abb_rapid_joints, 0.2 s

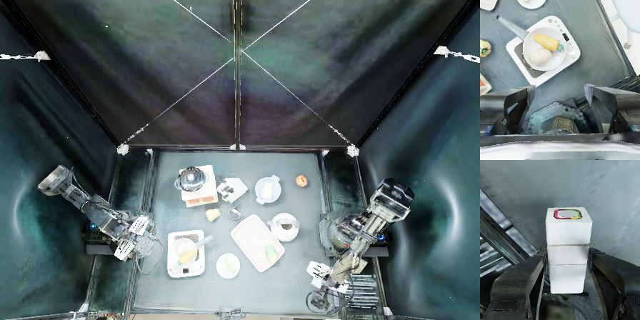R joints 55 -15 50 -1 56 -4, -174 -343 63, 3 -1 -100, 50 86 0, 38. L joints -34 -50 42 3 77 -6, -85 315 225, -17 -33 -93, -89 46 0, 63. Camera -241 -15 1249, 44 0 -90, 1 -100 0
T_ROB_R: MoveAbsJ [54.6,-15.1,50.0,-0.8,56.0,-4.0], vmax, fine, tool0;
T_ROB_R: g_MoveTo 37.6;
T_ROB_L: MoveAbsJ [-33.7,-50.3,41.8,2.7,76.8,-6.3], vmax, fine, tool0;
T_ROB_L: g_MoveTo 63.0;

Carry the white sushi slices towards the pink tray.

T_ROB_R: MoveAbsJ [44.8,-16.1,46.5,-0.4,58.9,-18.0], vmax, fine, tool0;
T_ROB_R: g_MoveTo 32.6;
